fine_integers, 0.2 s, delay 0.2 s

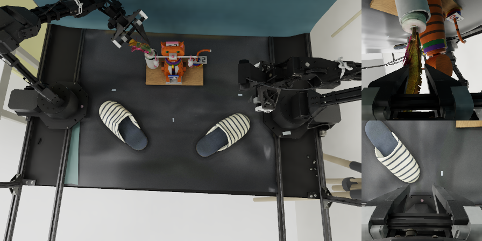R 3 -254 220, 0 25 -97, 100 0 0, 37. L 201 121 171, -45 -68 -58, 72 -66 21, 23. Camera -269 -23 943, 23 0 -97, 4 -100 1
315,-25360,22023,-20834,-20876,-2682,3722,20131,12093,17077,22401,8518,-10039,2271

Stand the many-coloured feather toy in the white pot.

342,-25385,22008,-20826,-20907,-2672,3844,20612,10805,16757,23238,9436,-10604,0
